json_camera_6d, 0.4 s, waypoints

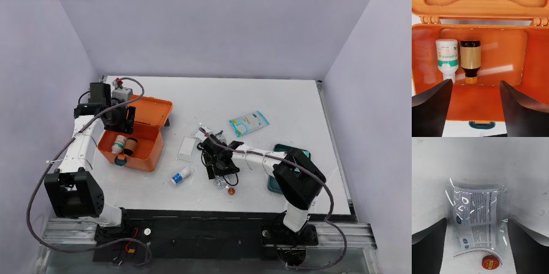R 64 148 1031, -8 21 98, 96 -23 13, 69. L -311 -35 952, 11 -1 99, 98 18 -10, 56. Camera 978, 0 -51 -86
{"right": {"position": [0.064, 0.148, 1.031], "rotation": [-0.252, -0.950, 0.182, 0.964, -0.232, 0.127], "gripper": 0.069}, "left": {"position": [-0.311, -0.035, 0.952], "rotation": [0.180, -0.983, -0.029, 0.978, 0.182, -0.105], "gripper": 0.056}}

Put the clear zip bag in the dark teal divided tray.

{"right": {"position": [0.068, 0.133, 1.007], "rotation": [-0.248, -0.951, 0.187, 0.966, -0.227, 0.125], "gripper": 0.052}, "left": {"position": [-0.312, -0.035, 0.952], "rotation": [0.179, -0.983, -0.029, 0.978, 0.181, -0.104], "gripper": 0.056}}
